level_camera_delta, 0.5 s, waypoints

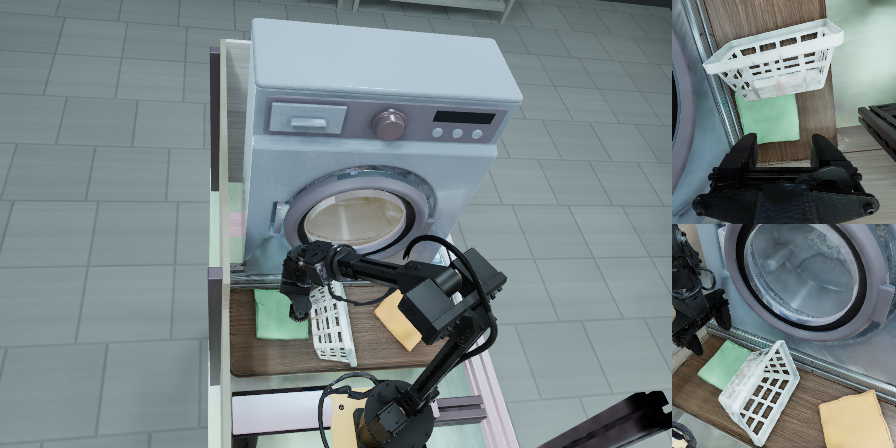R 80 773 428, 1 99 10, -5 10 -99, 46. Camera 915, 14 79 60, 98 -18 0

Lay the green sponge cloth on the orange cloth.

R479558492518481491501
